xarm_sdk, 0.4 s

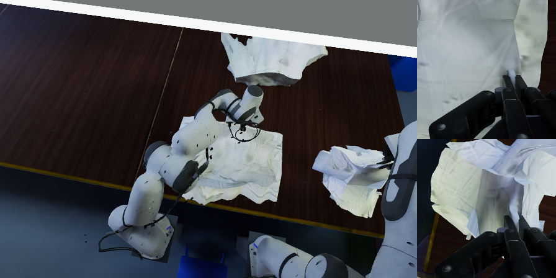R 379 -550 536, 0 0 -100, 95 32 0, 9. L 622 -71 184, -1 1 -100, 100 -2 -1, 9. Camera 82 29 1218, 38 7 -92, 18 -98 0
right.set_servo_cartesian([379.4, -549.8, 535.6, 179.9, 0.1, 108.4])
right.set_gripper_position(91)
left.set_servo_cartesian([622.1, -70.7, 184.0, -179.4, -0.3, 89.1])
left.set_gripper_position(86)

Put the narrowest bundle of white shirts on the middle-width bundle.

right.set_servo_cartesian([379.5, -550.0, 535.5, 179.9, 0.1, 108.4])
right.set_gripper_position(1)
left.set_servo_cartesian([624.2, -69.5, 183.2, -179.7, -0.3, 89.0])
left.set_gripper_position(3)
